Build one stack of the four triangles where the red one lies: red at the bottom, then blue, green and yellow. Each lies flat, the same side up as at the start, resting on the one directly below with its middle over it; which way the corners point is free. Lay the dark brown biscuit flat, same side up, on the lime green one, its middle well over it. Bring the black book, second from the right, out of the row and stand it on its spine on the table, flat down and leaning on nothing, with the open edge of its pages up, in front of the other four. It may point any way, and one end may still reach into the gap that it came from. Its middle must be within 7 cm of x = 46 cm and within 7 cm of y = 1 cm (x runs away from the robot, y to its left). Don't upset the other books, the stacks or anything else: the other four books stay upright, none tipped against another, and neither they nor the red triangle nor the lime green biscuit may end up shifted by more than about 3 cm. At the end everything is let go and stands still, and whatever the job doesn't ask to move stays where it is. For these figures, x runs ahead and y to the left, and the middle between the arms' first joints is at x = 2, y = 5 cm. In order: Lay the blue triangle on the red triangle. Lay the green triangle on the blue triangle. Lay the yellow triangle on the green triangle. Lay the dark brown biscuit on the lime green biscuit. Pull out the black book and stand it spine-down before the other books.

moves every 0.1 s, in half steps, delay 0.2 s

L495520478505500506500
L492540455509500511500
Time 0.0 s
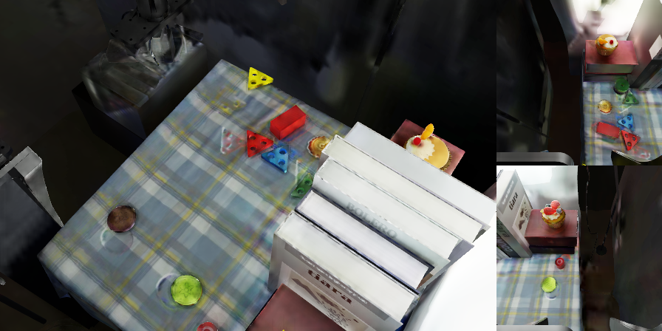C561 R443615287562565456440502420073 L517615391561565455441500420073

L491556441512500516500
L493568437515498519494
L495566440514496517494
L497558441512494516500
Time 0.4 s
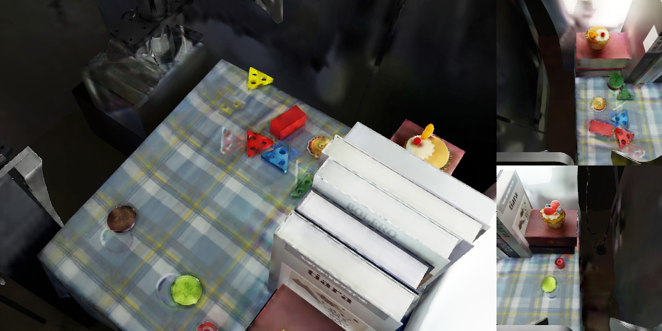C561 R443615287562565456440502420073 L515622383555572457438500422071

L495556440512494516500
L494558438512494516500
L492560442514496517500
L488566443515496519494
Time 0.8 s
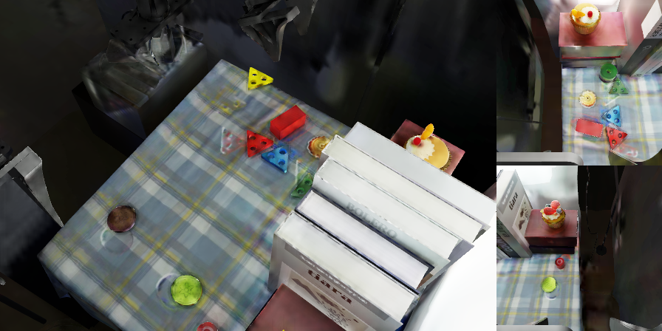C561 R443615287562565456440502420073 L514630374549578461438501422067

L488568443515496519494
L485566446518496519500
L484572451519496521500
L485576456519496521500
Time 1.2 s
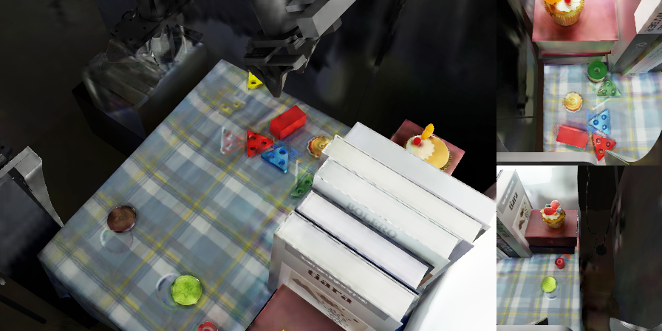C561 R443615287562565456440502420073 L514638362543583465437500422059

L485576466519496521500
L485560481515496516500
L488554492514498514500
L490548497513498513500
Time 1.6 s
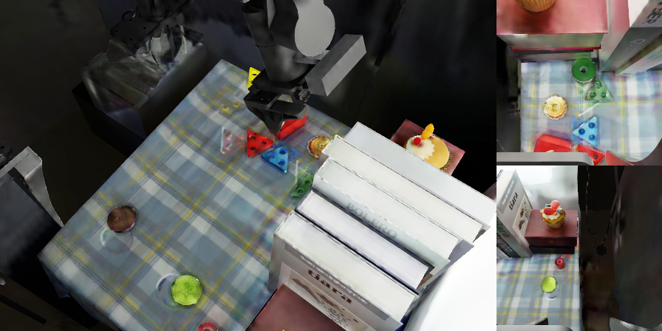C561 R443615287562565456440502420073 L513648354536589471437500422061

L493548495512498511500
L493550498512500511500
L490546500510500513500
L492538499509500511500
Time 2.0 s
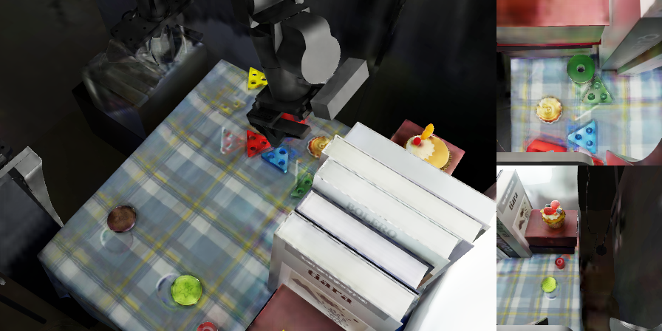C561 R443615287562565456440502420073 L514653352533591474438501421061

L493534498507500509500
L493534501507500509500
L491536502509500511500
L491536502509500511500
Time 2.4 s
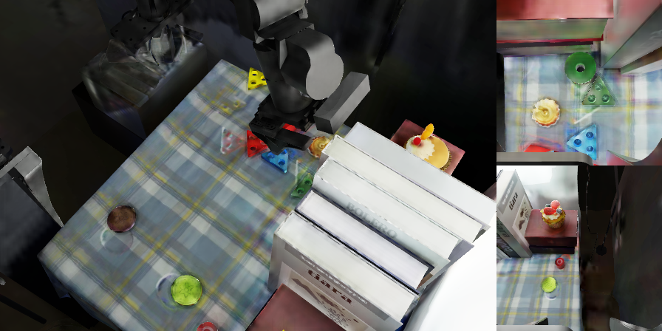C561 R443615287562565456440502420073 L514657351532592477438502421061

L490530503507500509500
L489524506506500508500
L489518509506500508500
L489518509506500508500
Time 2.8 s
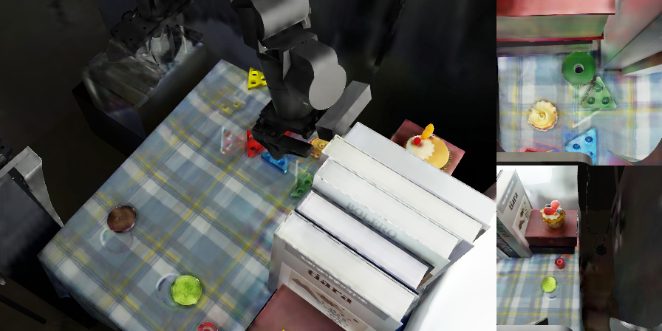C561 R443615287562565456440502420073 L514659350531592478438502422061

L489518509506500508500
L488518507506500508500
L488518507506500508500
L491518507505500506500
L492516506505500506500
L492514506504500505500
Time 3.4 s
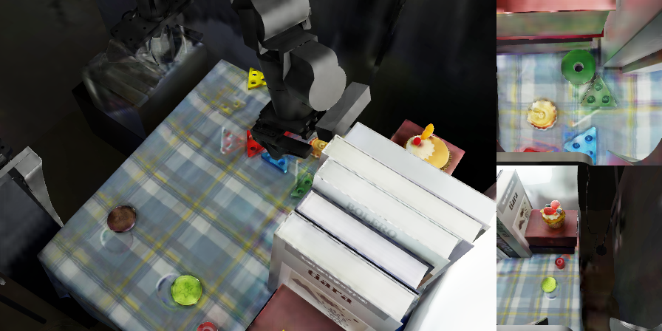C561 R443615287562565456440502420073 L514659350530593478438502422061

L491514505504500505500
L492516506504500505500
L492514506504500505500
L492514506504500505500
L492514506504500505500
L492516506504500505500
L492516506504500505500
L492514506504500505500
L494514505504498505500
L494514505504498505500
L494514505504498505500
L494514505504500505500
L494512505504500505500
L494512505
L495508504
L495506504
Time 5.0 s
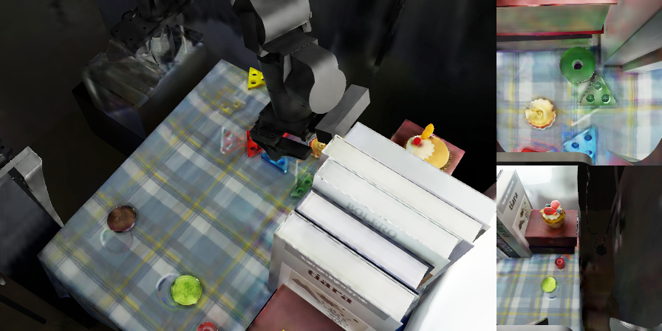C561 R443615287562565456440502420073 L514660350529593479438501422061

L497506505
L492518506
L487528510
L485534510
L486536508
L491528502
L496524495
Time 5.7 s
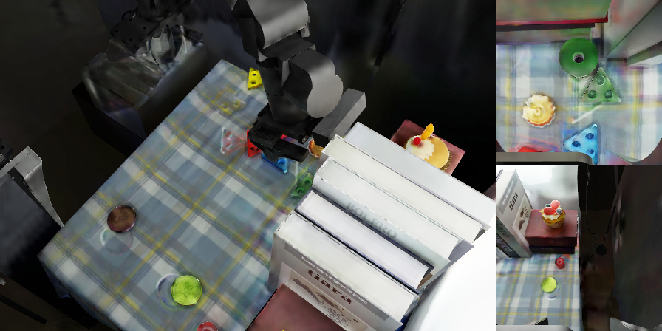C561 R443615287562565456440502420073 L512663352527594480438502422061

L496524495
L498526497
L499528498
L497526500
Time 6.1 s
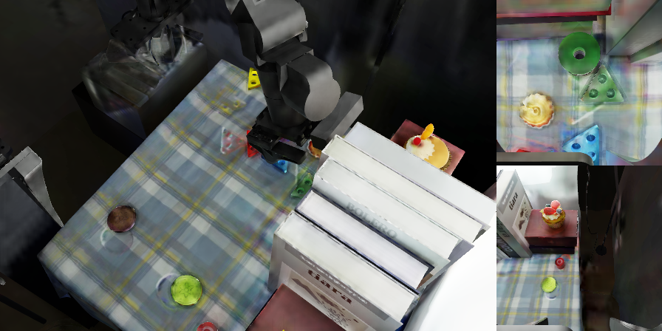C561 R443615287562565456440502420073 L512665352528594480438501421061

L496524501
L494520502
L494516502
L495516504
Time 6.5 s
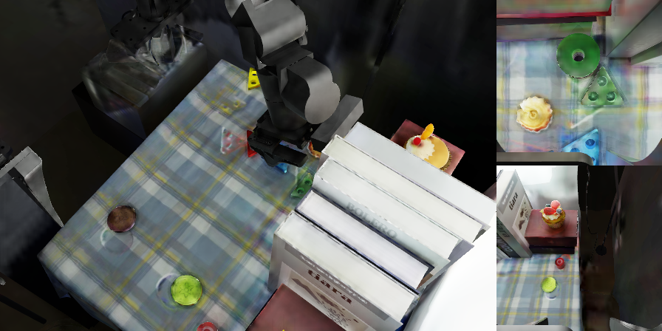C561 R443615287562565456440502420073 L513667351528594479438501421061

L495516504
L495516504
L495516504
L495516504
L495516504
L494512502
L497506500
hold
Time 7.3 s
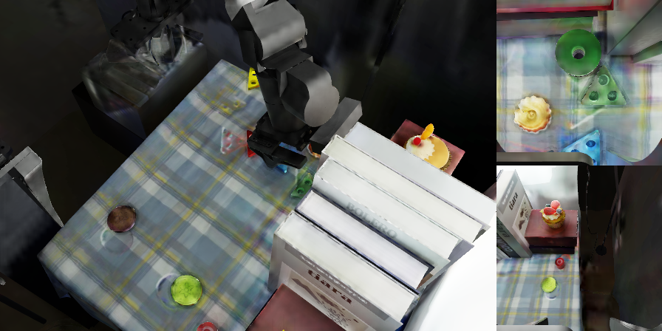C561 R443615287562565456440502420073 L512668352528594480438501421061

hold
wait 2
L497500500500498500470
L497500500500498500470
L497500500500498500482
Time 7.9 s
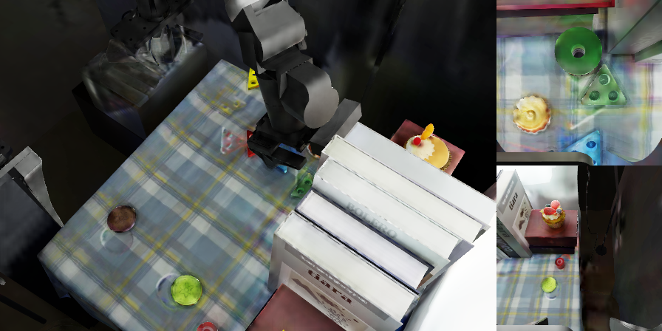C561 R443615287562565456440502420073 L512669352528594480438501421049

L497500500500500500489
L497500500500500500490
L498500501500500500490
L498464501
L497430500
L480426513499484498490
L468430521495472497490
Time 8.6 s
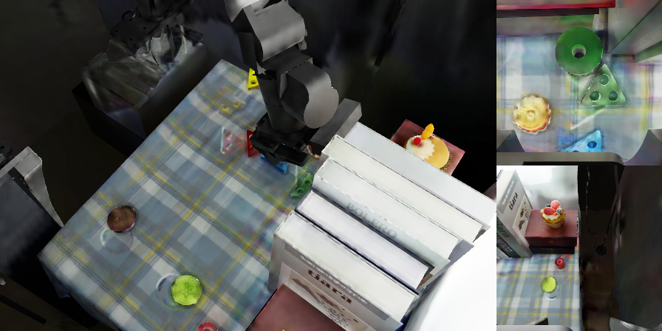C561 R443615287562565456440502420073 L512668352527594480439501421042

L461444528495470497490
L465462533496470495490
L477478529498470494490
L483486527498470494490
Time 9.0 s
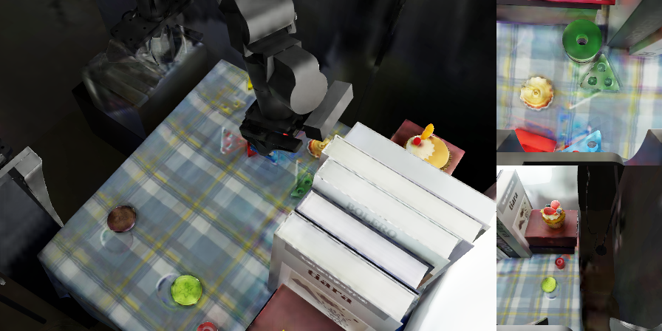C561 R443615287562565456440502420073 L507663354528594481446499416042

L491484517494474492490
L497478510493478491490
L502472503491482489490
L509474495490488487490
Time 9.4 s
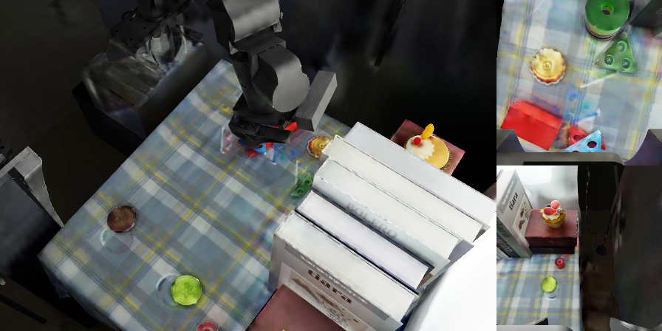C561 R443615287562565456440502420073 L502665359528595488457501410042

L509480495491492489490
L512484496493496491490
L512480496493496491490
L512476493493498491490
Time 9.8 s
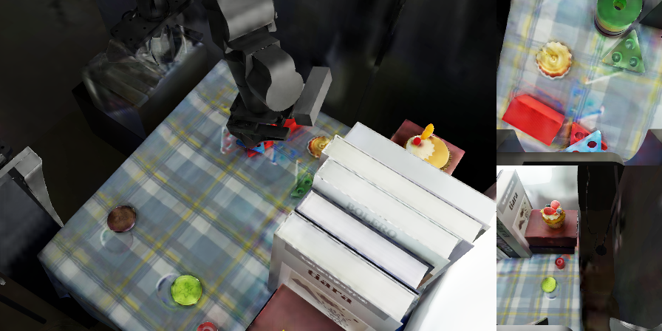C561 R443615287562565456440502420073 L501666359530595488461501408042

L512476496494498492490
L510474497495498491490
L510474497495498491490
L509474498497498493490
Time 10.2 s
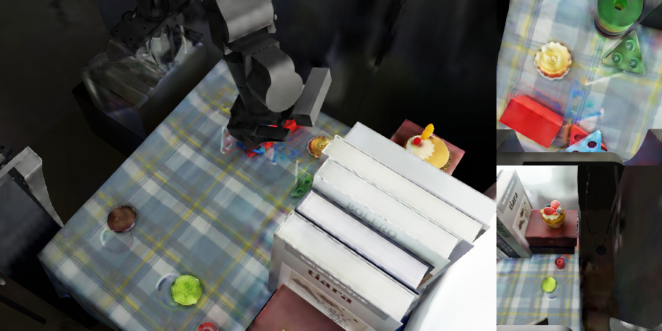C561 R443615287562565456440502420073 L501667359531594487462500408042

L509474498497498493490
L509474498495498494490
L509474498497498493490
L509474498497498493490
L509474498495498494490
L509474498495498494490
L509474498497498493490
L509474498497498493490
L509474498497498493490
L509474498495500494490
L509474498495500494490
L509474498495500494490
L507476499495500494490
L507476499495500494490
L507478499495500494490
L507478499498500494490
L507480499498500494490
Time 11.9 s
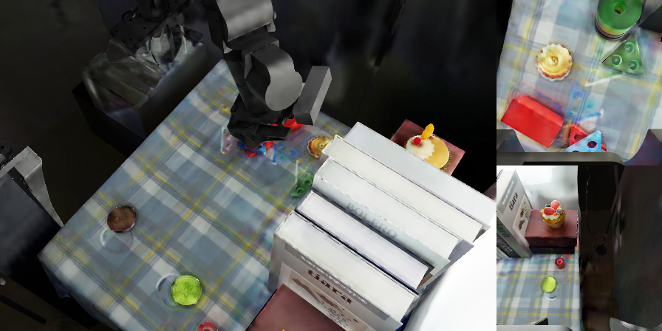C561 R443615287562565456440502420073 L501666359532594487462500407042

L507480499498500494490
L507480499496500495490
L507480499496500495490
L507480499
L507480499
L506480498
L506482498
L506486501
L506490501
L504492502
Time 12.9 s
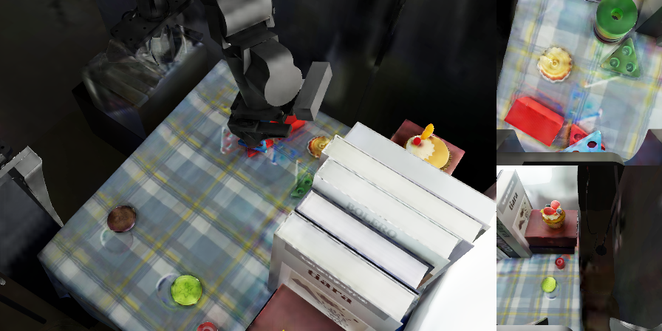C561 R443615287562565456440502420073 L502665359533593486462499407042

L506492501
L505504503502500499490
L508514507506500501490
L506516508506500501490
L506518508506500501490
L505518506507500502517
L504518505506500501517
L502518506507500502513
L504518505507500502500
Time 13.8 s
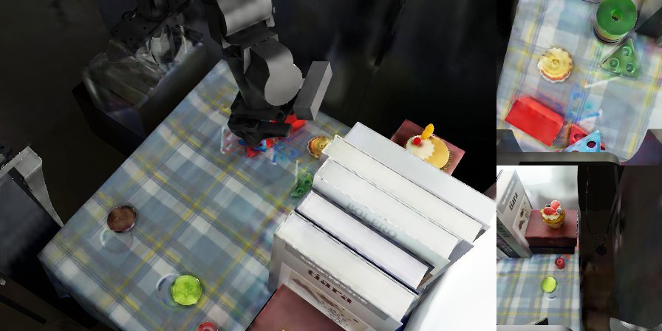C561 R443615287562565456440502420073 L502665359533593486462499407052

L505518506507500502500
L504518505506500501500
L504516505
L504516505
L504494505
L504470505
L520464484498508488514
L537460460490516478514
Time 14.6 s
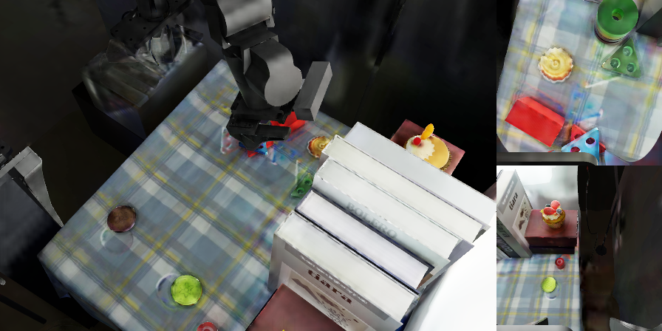C561 R443615287562565456440502420073 L502664359532594487463500407058

L551470442483522465507
L558472425478528459500
L545476438481522467500
L545486444482520468500
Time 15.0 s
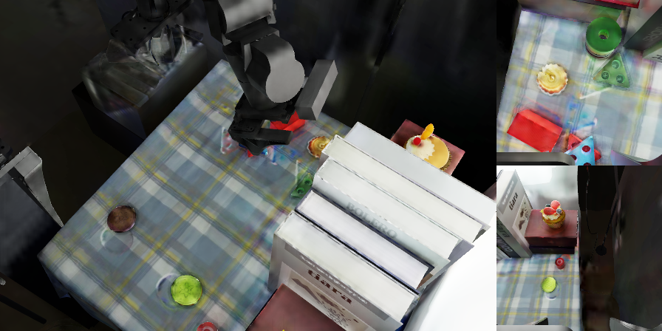C561 R443615287562565456440502420073 L506661355539590481457500410072

L541494452486518470500
L539498453486518470500
L528498462490514478500
L525504467492514481500
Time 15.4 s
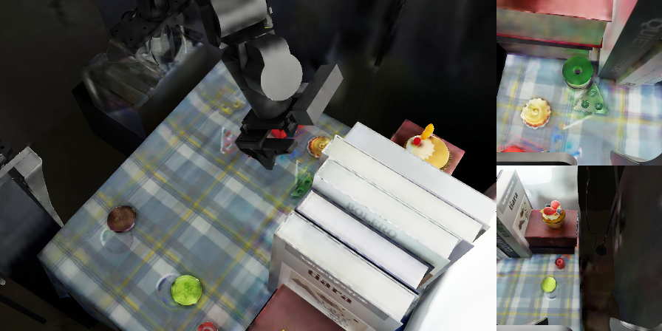C561 R443615287562565456440502420073 L512660347549581469448499414071

L523512471493512482500
L520518477495512484500
L517524479497510487500
L515524480498508488500
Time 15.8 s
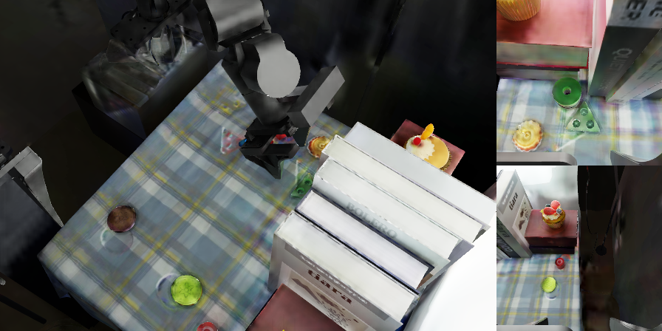C561 R443615287562565456440502420073 L516659342555574461443498418071

L515524480498508488500
L512530483500508490500
L510534487503508490500
L507532492503506495500
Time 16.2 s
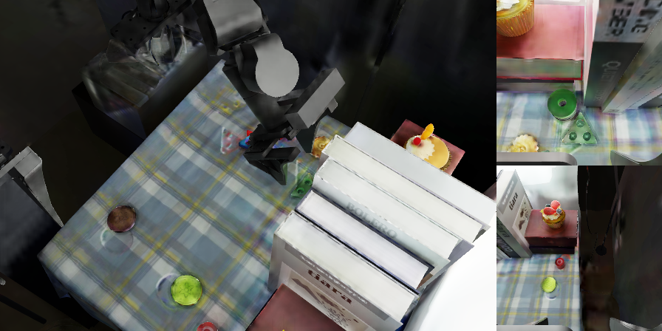C561 R443615287562565456440502420073 L518658339558569456440498420071

L502530496505504496500
L502526499506502498500
L500526500506502498500
L500528503507502499500
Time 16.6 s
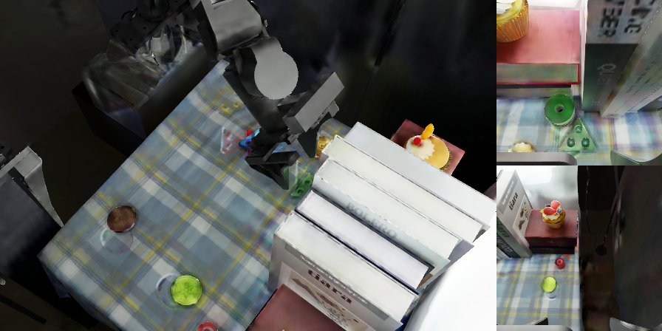C561 R443615287562565456440502420073 L519659337559566454439499421071

L500528503506502501500
L498528504507502502500
L498530504507502502500
L498530504507502502500
